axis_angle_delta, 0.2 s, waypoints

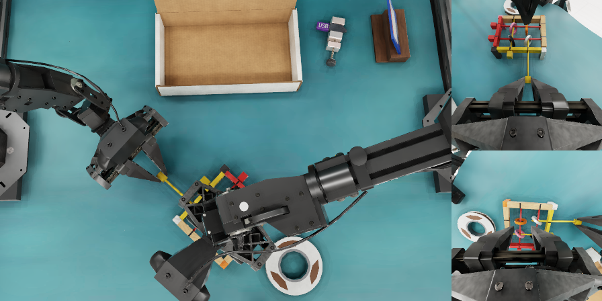R -151 9 77, -8 7 -99, 66 75 0, 36. L -50 125 39, -50 -57 -65, -75 67 -1, 11. Camera -166 4 766, 21 0 -98, -2 -100 0

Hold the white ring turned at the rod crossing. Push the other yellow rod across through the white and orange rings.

right position: -0.4 0.0 -0.2; rotation: -0.50 0.19 0.84 0.1; gripper: 3.5
left position: -0.1 0.0 0.0; rotation: 0.14 -0.91 -0.40 0.1; gripper: 0.0
